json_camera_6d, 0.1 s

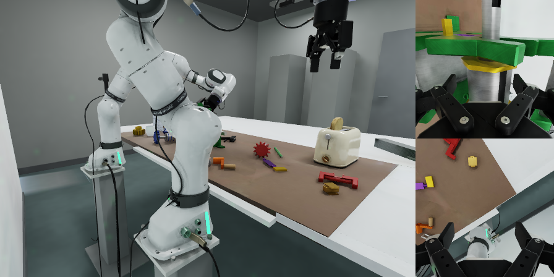R 309 -180 569, -1 98 21, 7 21 -97, 88. L -49 -115 1224, -58 75 -31, -50 -63 -60, 87. Camera 327, 0 -98 -22
{"right": {"position": [0.309, -0.180, 0.569], "rotation": [0.997, -0.009, 0.073, 0.073, 0.214, -0.974], "gripper": 0.088}, "left": {"position": [-0.049, -0.115, 1.224], "rotation": [0.642, 0.198, -0.741, -0.496, -0.629, -0.598], "gripper": 0.087}}

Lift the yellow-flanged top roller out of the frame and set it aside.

{"right": {"position": [0.309, -0.180, 0.569], "rotation": [0.997, -0.009, 0.073, 0.073, 0.215, -0.974], "gripper": 0.088}, "left": {"position": [-0.049, -0.119, 1.218], "rotation": [0.662, 0.173, -0.729, -0.489, -0.638, -0.595], "gripper": 0.088}}
